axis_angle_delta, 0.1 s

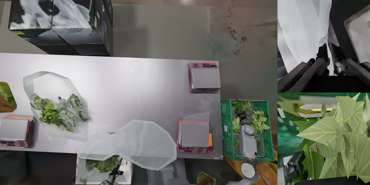R 690 -764 62, 59 -45 -67, -34 -89 30, 79. L 290 539 20, 57 -45 -69, -54 42 -73, 9. Camera 780 316 1458, 13 -1 -99, -9 -100 0

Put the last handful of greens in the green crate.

right position: -0.1 -0.1 -0.2; rotation: -0.23 0.84 -0.49 0.2; gripper: 7.4
left position: 0.0 0.0 0.0; rotation: 0.93 -0.25 0.27 0.1; gripper: 0.0
